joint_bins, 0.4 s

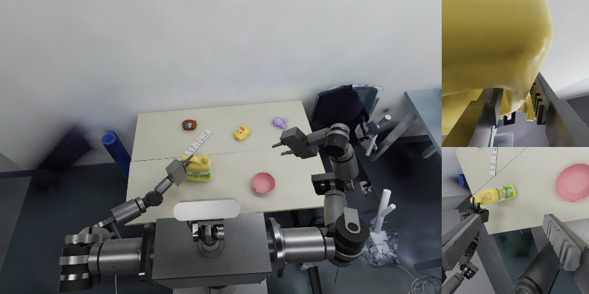R joints 163 -73 66 97 75 -112 -94, 426 -304 436, 26 56 -79, -34 -71 -61, 52. L joints -103 -80 151 -80 -72 -18 -41, 538 108 214, 74 -67 -2, 8 6 100, 19. Camera -162 -32 1417, 53 -1 -85, -6 -100 -2

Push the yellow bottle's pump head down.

129 136 119 128 136 138 129 255 132 124 123 132 145 130 116 0
